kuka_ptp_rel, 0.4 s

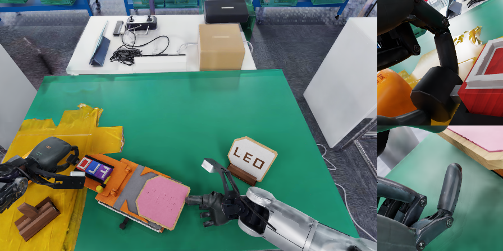R joints -36 -18 68 -71 -77 -21 37, 356 -34 59, -11 98 -13, 11 -12 -99, 28, tips 75 129 61, 55 129 143, 33 95 74, 11 104 76, -11 113 68. L joints -44 28 -49 -33 -48 14 -26, 505 365 57, 29 -6 -95, -73 63 -27, 28, tips 47 -127 88, 4 -135 148, -10 -96 73, -31 -98 75, -50 -97 68. Camera 153 -23 734, 59 -2 -81, -2 -100 1

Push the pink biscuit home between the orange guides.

R: PTP_REL {A1 5.78, A2 -5.03, A3 3.11, A4 -13.19, A5 9.06, A6 -5.26, A7 -10.06}
R: GRIP(32.9)
L: GRIP(14.5)
